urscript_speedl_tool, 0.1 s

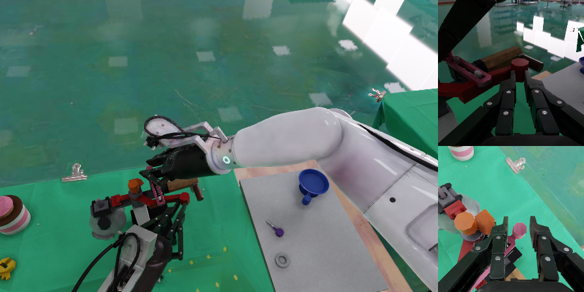R -128 528 377, -68 66 32, 37 -7 93, 28. L -47 556 294, 38 13 92, 93 0 -38, 11. Camera 763, 6 75 65, 100 -7 0

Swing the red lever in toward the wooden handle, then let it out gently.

speedl(in_tool([-0.002, 0.005, -0.080, 0.00, 0.00, 0.00]), a=5) # right
rq_move(182) # right
speedl(in_tool([0.000, 0.000, 0.000, 0.00, 0.00, 0.00]), a=5) # left
rq_move(227) # left
